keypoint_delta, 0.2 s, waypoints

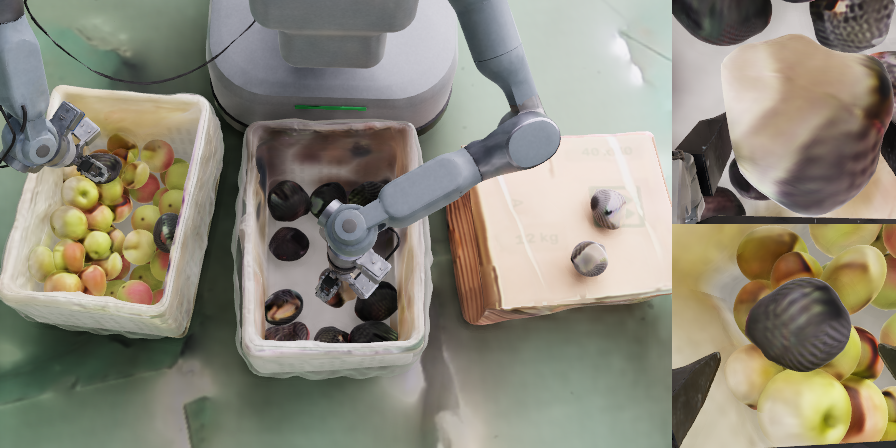R -497 1710 756, 12 96 25, 81 5 -59, 101. L 33 1740 489, -7 99 -8, -63 -11 -77, 77. Camera 1924, 2 94 34, 100 -2 0

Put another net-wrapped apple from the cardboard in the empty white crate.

R500500500496500503504500497 L496529496515506512495497500
